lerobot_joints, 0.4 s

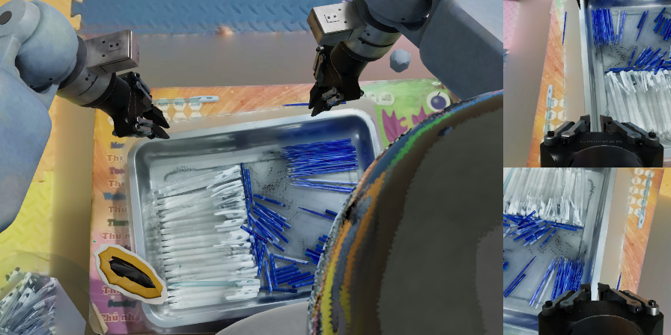R joints -13 71 -28 63 -22 -16 -76, 503 -36 83, -9 29 -95, 96 27 -1, 11. L joints 31 -55 3 -75 21 14 78, 479 186 87, 1 -41 -91, -100 -1 0, 16. Camera 5 84 1130, 36 -2 -93, -6 -100 0
{"right_j1.pos": -12.5, "right_j2.pos": 70.9, "right_j3.pos": -27.7, "right_j4.pos": 63.2, "right_j5.pos": -21.9, "right_j6.pos": -15.8, "right_j7.pos": -76.1, "right_grip.pos": 11, "left_j1.pos": 30.7, "left_j2.pos": -55.4, "left_j3.pos": 3.1, "left_j4.pos": -74.6, "left_j5.pos": 20.6, "left_j6.pos": 13.7, "left_j7.pos": 77.7, "left_grip.pos": 15}

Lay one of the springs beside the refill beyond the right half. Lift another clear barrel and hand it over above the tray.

{"right_j1.pos": -11.2, "right_j2.pos": 67.9, "right_j3.pos": -38.6, "right_j4.pos": 72.0, "right_j5.pos": -20.1, "right_j6.pos": -2.2, "right_j7.pos": -78.1, "right_grip.pos": 10, "left_j1.pos": 47.1, "left_j2.pos": -44.8, "left_j3.pos": 2.1, "left_j4.pos": -96.0, "left_j5.pos": 16.8, "left_j6.pos": 20.2, "left_j7.pos": 71.5, "left_grip.pos": 15}
